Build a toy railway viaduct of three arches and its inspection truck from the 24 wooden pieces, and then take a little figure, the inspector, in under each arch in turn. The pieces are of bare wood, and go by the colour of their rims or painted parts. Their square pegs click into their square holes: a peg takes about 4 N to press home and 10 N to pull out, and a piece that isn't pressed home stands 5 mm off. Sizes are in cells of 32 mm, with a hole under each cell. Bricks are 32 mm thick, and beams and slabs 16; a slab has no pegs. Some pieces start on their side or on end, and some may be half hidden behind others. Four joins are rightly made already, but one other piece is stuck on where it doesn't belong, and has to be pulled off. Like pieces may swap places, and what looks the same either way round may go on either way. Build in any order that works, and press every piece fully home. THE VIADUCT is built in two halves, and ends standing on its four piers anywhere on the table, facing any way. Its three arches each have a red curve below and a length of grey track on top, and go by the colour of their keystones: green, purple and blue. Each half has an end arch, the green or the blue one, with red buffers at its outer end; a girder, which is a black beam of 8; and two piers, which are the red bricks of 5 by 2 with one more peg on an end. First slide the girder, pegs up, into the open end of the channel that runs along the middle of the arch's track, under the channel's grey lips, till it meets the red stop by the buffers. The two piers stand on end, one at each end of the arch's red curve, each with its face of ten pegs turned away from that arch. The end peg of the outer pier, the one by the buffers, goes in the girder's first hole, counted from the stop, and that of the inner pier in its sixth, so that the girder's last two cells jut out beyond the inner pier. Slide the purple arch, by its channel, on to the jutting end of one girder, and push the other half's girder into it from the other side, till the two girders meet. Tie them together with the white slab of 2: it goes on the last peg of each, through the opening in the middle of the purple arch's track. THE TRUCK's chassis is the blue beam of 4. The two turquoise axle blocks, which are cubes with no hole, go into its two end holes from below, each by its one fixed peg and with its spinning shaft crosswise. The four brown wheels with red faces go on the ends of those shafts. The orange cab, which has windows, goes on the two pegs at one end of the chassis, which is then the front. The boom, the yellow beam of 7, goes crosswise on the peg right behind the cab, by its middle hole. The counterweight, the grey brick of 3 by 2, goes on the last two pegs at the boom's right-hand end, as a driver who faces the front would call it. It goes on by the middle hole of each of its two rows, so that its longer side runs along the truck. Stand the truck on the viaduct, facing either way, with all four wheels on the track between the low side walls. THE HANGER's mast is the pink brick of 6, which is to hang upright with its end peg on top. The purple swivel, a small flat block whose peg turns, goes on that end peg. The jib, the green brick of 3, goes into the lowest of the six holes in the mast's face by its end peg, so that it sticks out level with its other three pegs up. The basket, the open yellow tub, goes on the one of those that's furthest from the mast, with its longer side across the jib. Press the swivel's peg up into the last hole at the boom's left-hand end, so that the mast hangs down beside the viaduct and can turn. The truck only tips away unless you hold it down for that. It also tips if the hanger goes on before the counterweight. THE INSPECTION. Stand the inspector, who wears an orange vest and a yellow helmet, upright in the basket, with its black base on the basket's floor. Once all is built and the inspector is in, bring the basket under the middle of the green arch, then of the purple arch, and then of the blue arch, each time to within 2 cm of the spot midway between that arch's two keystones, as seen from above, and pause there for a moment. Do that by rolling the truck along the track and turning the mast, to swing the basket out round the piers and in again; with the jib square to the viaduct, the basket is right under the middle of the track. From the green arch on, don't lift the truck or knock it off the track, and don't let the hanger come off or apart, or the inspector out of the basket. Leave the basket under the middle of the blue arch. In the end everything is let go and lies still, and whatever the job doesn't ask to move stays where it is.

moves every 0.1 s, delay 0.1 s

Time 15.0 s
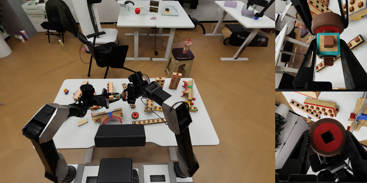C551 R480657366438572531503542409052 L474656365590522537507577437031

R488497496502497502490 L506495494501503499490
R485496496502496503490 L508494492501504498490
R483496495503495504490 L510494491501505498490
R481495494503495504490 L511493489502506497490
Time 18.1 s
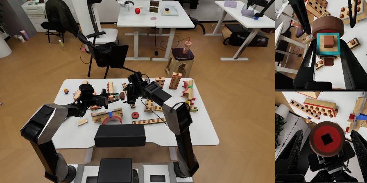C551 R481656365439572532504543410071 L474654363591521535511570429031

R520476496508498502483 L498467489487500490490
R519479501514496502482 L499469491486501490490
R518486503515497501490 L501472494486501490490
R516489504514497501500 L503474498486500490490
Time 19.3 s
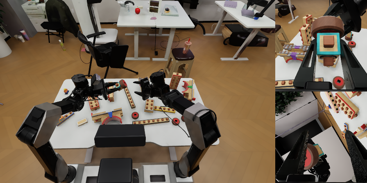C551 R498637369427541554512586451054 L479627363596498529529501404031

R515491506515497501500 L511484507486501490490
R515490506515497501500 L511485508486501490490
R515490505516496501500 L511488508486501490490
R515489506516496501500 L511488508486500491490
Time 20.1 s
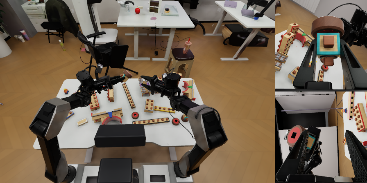C551 R508628374418511556511599496054 L486617370593484533521452415031

R515492507515497501500 L515491513486500491490
R515493508515497501500 L517490514486500490490
R515492507515496501500 L521492517486500490490
R515492507515497500500 L523495519486500490490
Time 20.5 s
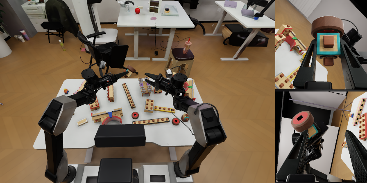C551 R514622376415496552508598519054 L491614377590478538514432428031

R510496505508499500500 L516498511492500494490
R507497504506499500500 L515500509494500496490
R506495503508497500500 L515499511492500495490
R508496505508498501500 L517498510492501495490
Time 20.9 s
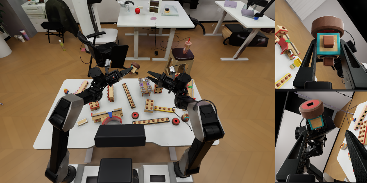C551 R517620377413489548506594533054 L496613383587475542507421439031

R507497505506499501500 L515500508494500496490
R503498504505499500500 L512501506495500497490
R500497504504499500500 L510500504496500498490
R499497504503499500500 L508500504497500498490
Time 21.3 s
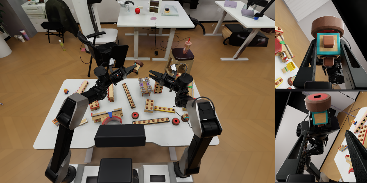C551 R519619379412484545505591541054 L501614387586474545503416446031

R499497503503499500500 L508499503497501497490
R499497503 L508499503497500498490
R499497503503499500500 L508501503497500498490
R499498502 L507500501498501498490
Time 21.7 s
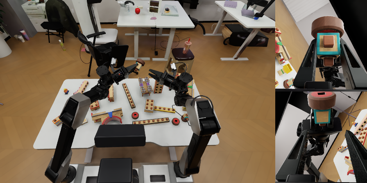C551 R518617380412482543504589545054 L503614388585474546500413450031

R499500502 L505500500
L503499499
L502499499
L502498499
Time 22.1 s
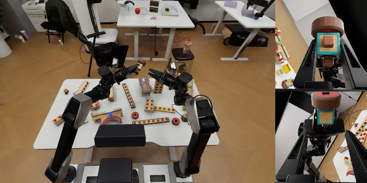C551 R518617380411482543504589546054 L504615389585473546499413451031

L502498498
hold
hold
hold
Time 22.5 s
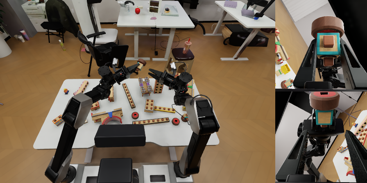C551 R518617381411482543504589546054 L505614389585473546499413451031

hold
R494498502501501501500
R488497504
R482496506501500500500
R482496507501500500500
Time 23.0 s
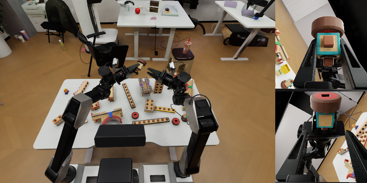C551 R515616382412480543504588547054 L505614389585473546499413451031

R485496506
R488498505
R490498504
R491499504
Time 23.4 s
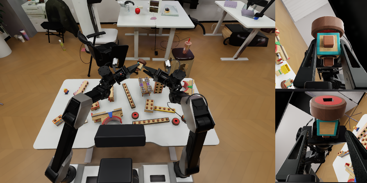C551 R510615384412480543503588548054 L505614389585473546499413451031

R492499504
R494499503
R494499503
R494499503
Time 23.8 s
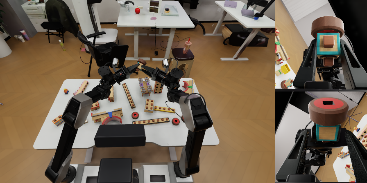C551 R508614385412480543503588548054 L505614389585473546499413451031

R494499503
R496500502500501500460
R498500500500501500460
R499501499500500500461
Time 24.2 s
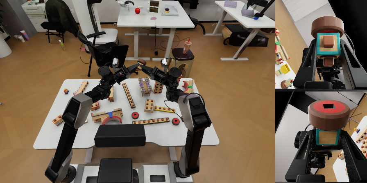C551 R506614386412480544504588548036 L505614389585473546499413451031

R499500499500500500470
R499500500500500500470
R499500499500500500470
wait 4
L499500501500499500522
L500500500500499500522
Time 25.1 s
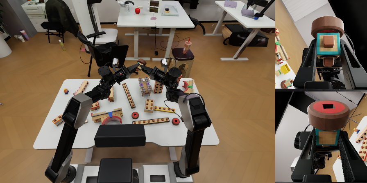C551 R506614386413480544504588548031 L505614389585473546499413451034

L500500500500500500518
R502499501
R502499501
R502499501
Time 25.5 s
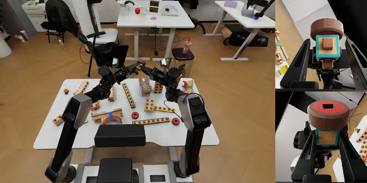C551 R505614386412480544504588548031 L505613389584473546499413451052

hold
L493503497
L486504493
L478508489499499501522
L471510486500499502522
L480519483499497509511
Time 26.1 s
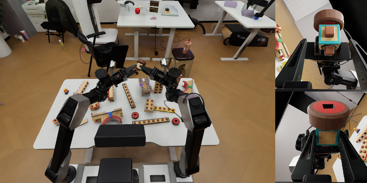C551 R505614386412480544504588548031 L500617385585474546500413452067

L491528483499494515500
L499531481498494517500
L502531480497495518500
L502531481497495518500
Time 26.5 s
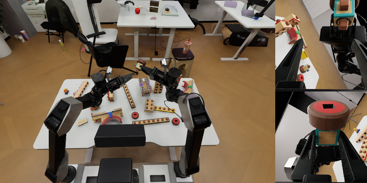C551 R505614386412480544504588548031 L496627379585492553521414453073

L502529480498495517500
L502530480498495517500
L503531480498495518500
L503531481498495518500
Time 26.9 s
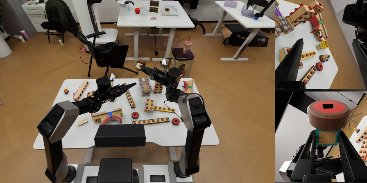C551 R505614386412480544504588548031 L496640372579514560546422458073

L503530480498495517500
L502530480498495517500
L502530480498495518500
L503530480498495518500
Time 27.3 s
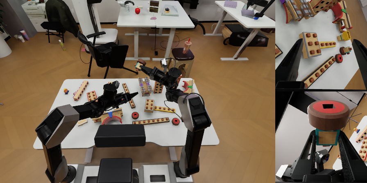C551 R506614386412480544504588548031 L497652366567535566568435466073

L503530480498496517500
L504530481499496517500
L503531482499495518500
L504533481498495518500
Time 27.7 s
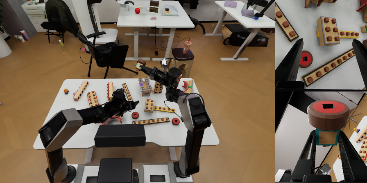C551 R506614386412480544504588548031 L497665358548553570586455475073

L504532481498496518500
L504531481498496518500
L503529482499495517500
L503519488499497510500
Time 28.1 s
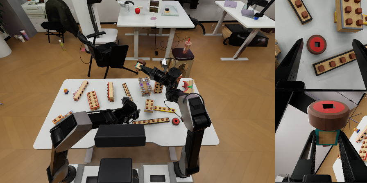C551 R506614386412480544504588548031 L498676352530564571595475482073

L503517490499498509500
L501516492500497510500
L503515490499498509500
L502515491499498508500
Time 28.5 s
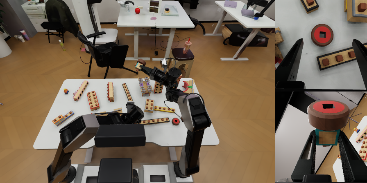C551 R506614386412480544504588548031 L498683348518568571598488486073

L502511496500498505500
L502509499500499504500
L501509500500499504500
L501508501500499503500
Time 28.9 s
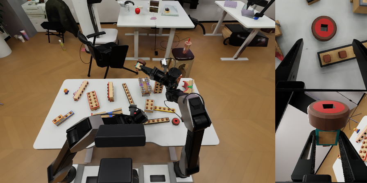C551 R506614386412480544504588548031 L499688346511570571599496489073

L501508500500500503500
L501508500500499503500
L501507500
L501504500
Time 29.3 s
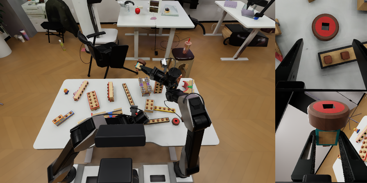C551 R506614386412480544504588548031 L499690347508571570599499490073

hold
hold
hold
L499505505
L498510510500501501500
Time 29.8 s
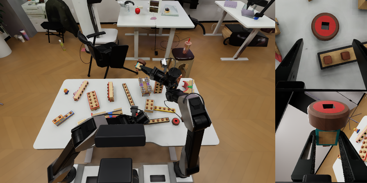C551 R506614386412480544504588548031 L499691347508571570599499490073

L498515514
L498517515
L499514511499501501500
L500511509
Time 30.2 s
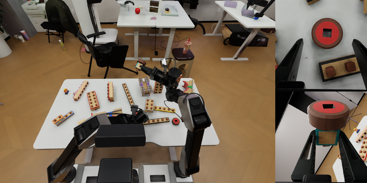C551 R506614386412480544504588548031 L499696351508571570599501488073

L501508509
L501507508
L501507508
L501505506
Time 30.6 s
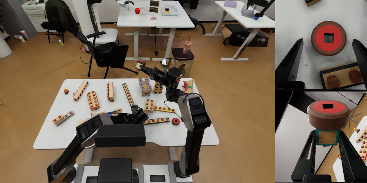C551 R506614386412480544504588548031 L499699354507571570599502488073

L501505506
L501505506
L501504506
L500503504500500499460
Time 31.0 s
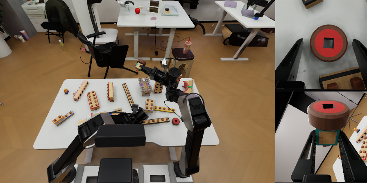C551 R506614386412480544504588548031 L499700355507571570599502488073

L500501502500500499460
L500500502500500499460
L499500501500500500460
L499501501500500500460
